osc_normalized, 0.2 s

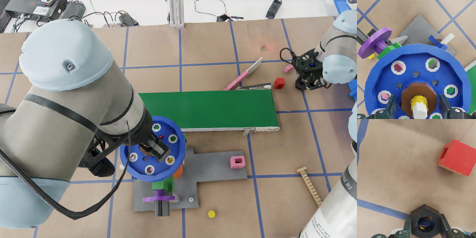R 659 -481 17, 0 0 -100, 94 33 0, 38. L 333 58 331, 1 -12 -99, 68 73 -7, 59. Camera 179 -22 807, 41 3 -91, -2 -100 -5

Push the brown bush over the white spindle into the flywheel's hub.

[0.015, 0.038, 0.158, 0.001, 0.003, 0.035, 1.00, 0.001, 0.038, 0.175, 0.011, 0.016, -0.003, -0.34]
